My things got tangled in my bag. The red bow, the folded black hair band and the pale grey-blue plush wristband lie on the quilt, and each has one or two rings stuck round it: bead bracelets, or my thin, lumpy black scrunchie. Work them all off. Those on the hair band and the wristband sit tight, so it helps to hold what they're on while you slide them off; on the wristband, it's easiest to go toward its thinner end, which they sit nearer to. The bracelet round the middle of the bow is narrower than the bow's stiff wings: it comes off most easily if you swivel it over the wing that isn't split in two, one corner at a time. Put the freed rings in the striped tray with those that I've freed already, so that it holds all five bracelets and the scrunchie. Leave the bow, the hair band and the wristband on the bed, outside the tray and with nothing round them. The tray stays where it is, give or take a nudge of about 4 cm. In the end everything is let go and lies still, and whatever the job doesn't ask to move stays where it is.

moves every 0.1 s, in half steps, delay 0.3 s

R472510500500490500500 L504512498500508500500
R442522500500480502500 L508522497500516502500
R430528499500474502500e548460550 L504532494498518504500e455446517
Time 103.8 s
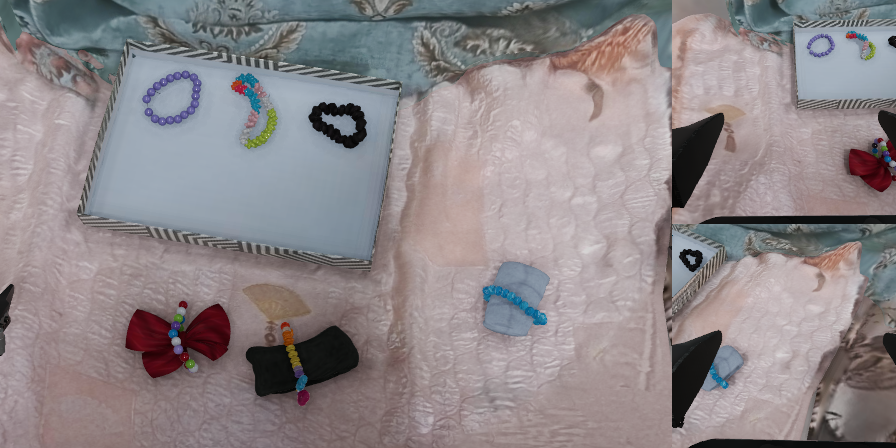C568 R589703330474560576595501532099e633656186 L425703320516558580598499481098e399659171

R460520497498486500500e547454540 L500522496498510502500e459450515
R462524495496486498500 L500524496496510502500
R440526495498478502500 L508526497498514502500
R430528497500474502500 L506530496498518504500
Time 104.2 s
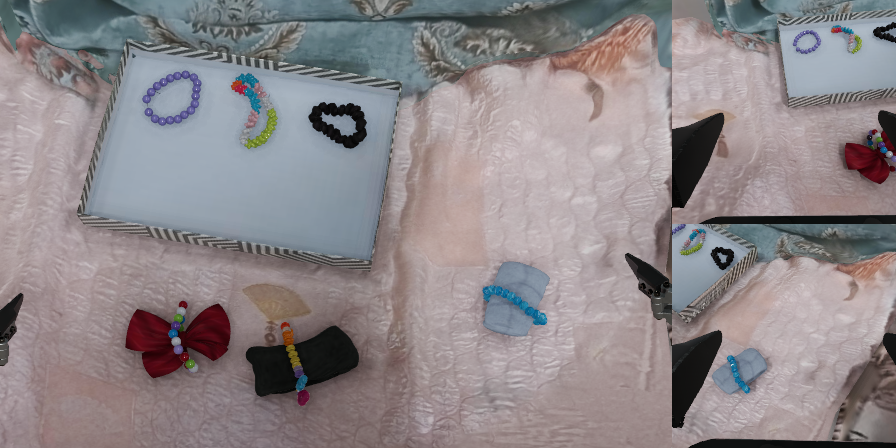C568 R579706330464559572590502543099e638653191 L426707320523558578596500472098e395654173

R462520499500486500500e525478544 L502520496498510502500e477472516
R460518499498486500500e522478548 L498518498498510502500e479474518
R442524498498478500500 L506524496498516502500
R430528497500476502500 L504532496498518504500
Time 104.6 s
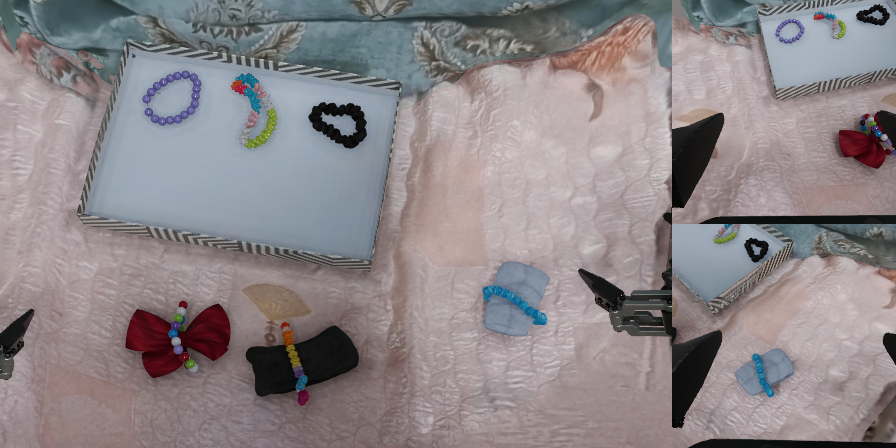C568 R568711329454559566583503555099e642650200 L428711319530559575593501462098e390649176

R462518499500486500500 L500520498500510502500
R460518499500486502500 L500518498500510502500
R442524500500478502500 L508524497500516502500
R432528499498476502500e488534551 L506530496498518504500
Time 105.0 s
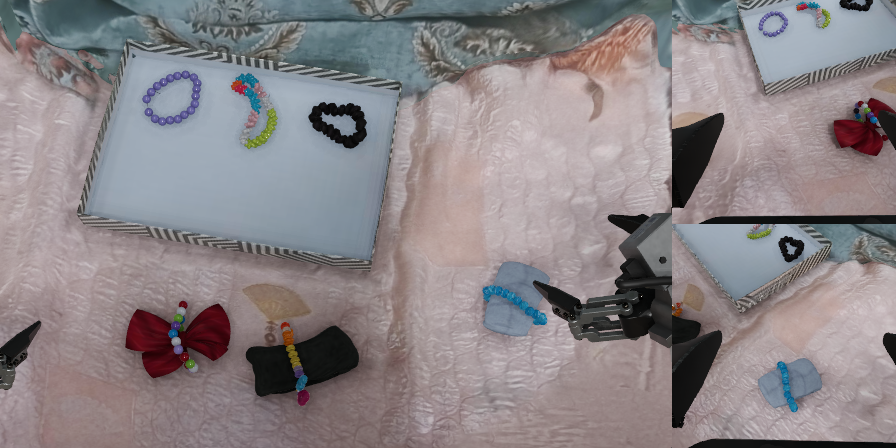C568 R557715329446559559575503566099e645650210 L429715318536560571588502453098e386645180

R462518501498488500500e493516534 L500520498498510502500
R460518499500486500500 L500516500500510502500
R442524498500478502500 L506522498500516502500
R430526499500476504500 L504528496498518504500
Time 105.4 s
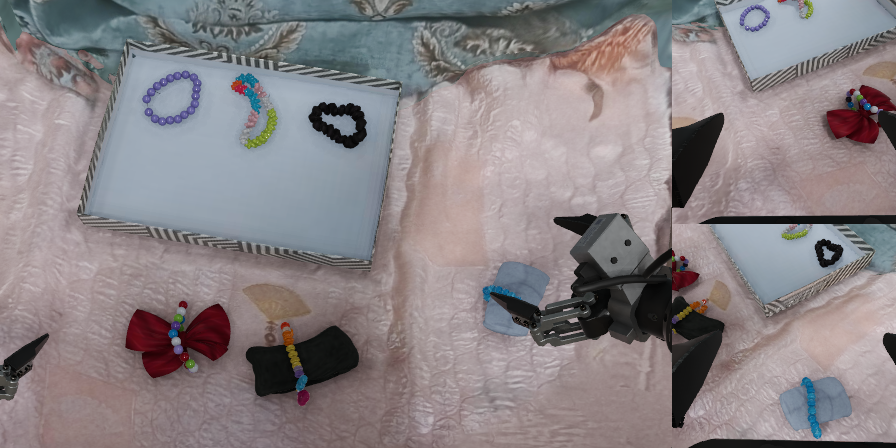C568 R546719329437559551565504576099e643655217 L431720318543561567583503444098e384643185

R460516503500488502500 L498520498498510502500
R460518501498488500500 L502520500498510502500
R444524500498480500500 L508526497500516502500
R430526499500476502500 L506528498500518504500
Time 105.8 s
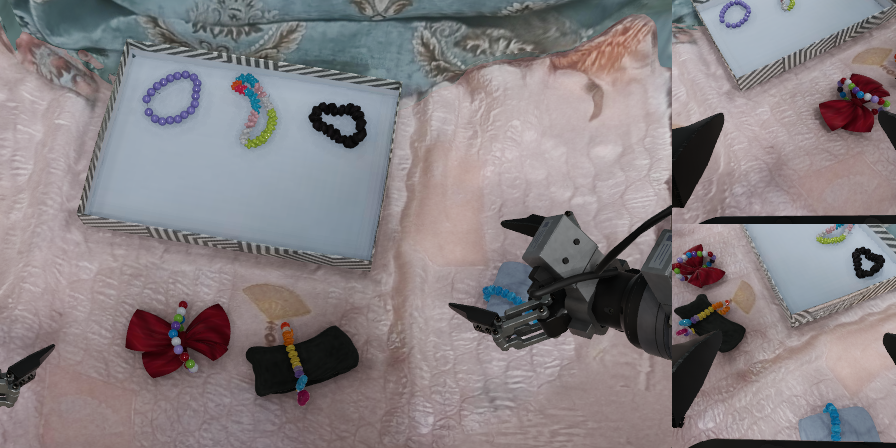C568 R535723328430558542554504584099e639661224 L432724317549562562577503436098e382642189

R462518501500486502500 L498520498498510502500
R460518501498486502500 L502520500500510502500
R444524500500480500500 L508532499500516504500
R430524501500476502500 L512538499498516502500
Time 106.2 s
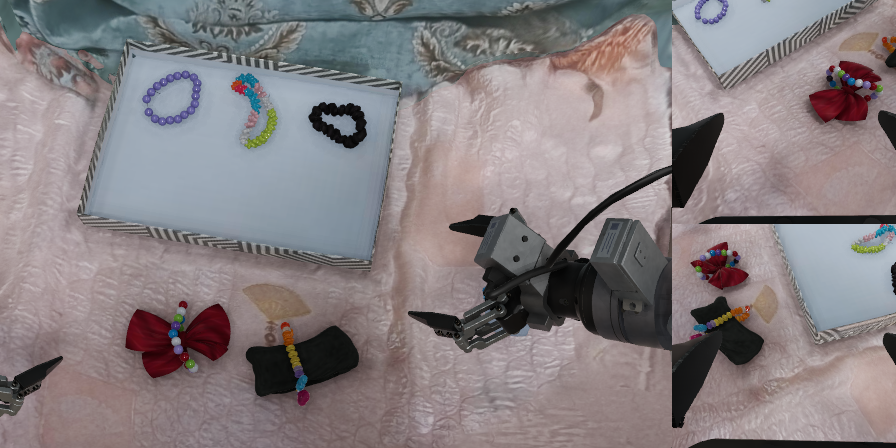C568 R524727328425558532543505590099e633668232 L434729316554563556570504428098e381644194

R460518499500486502500 L504522500498508500500
R462518503500486502500 L504520500500510500500
R446526498498480500500 L510528501500516502500
R430526501500476502500 L512534501498518502500
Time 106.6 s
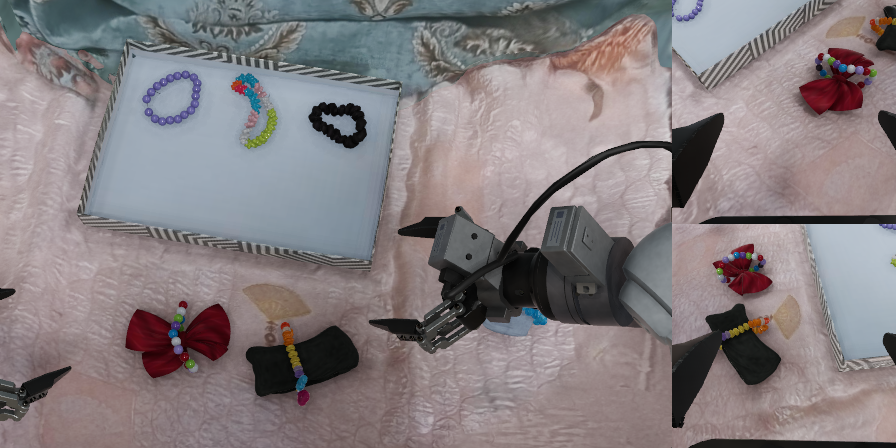C568 R514731327421557522530505595099e627673241 L436734316558564550562504422098e382649197

R460518501500486500500 L506518502500510502500
R462520501498488500500 L504516504500508502500
R446526498498482500500 L510522501500514502500
R430528499500478502500 L512524501500514502500
